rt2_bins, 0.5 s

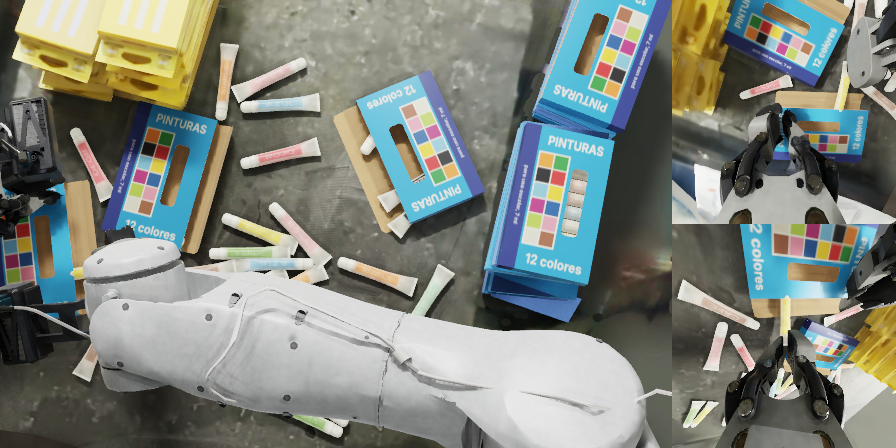R 329 224 31, 21 29 -93, 90 31 30, 5. L 393 313 32, 20 -54 -82, -94 -34 0, 0. Camera 234 4 1051, 16 2 -99, 13 -99 0

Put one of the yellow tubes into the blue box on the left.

0 121 149 123 144 133 129 248 128 128 128 128 128 128 255
